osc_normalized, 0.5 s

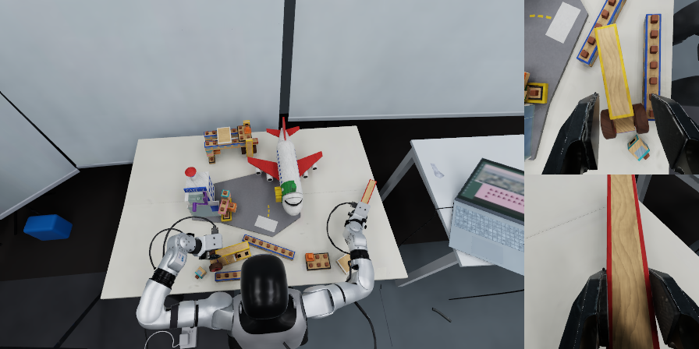R 347 -427 69, 66 -51 -55, -57 -82 8, 31. L 211 154 195, 9 -57 -82, -100 -3 -8, 42. Camera -83 6 1153, 52 -3 -85, -9 -100 -2

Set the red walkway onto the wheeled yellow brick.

[0.021, 0.220, 0.286, -0.002, -0.071, -0.039, 0.53, 0.053, -0.113, 0.051, 0.182, -0.170, -0.152, -0.03]
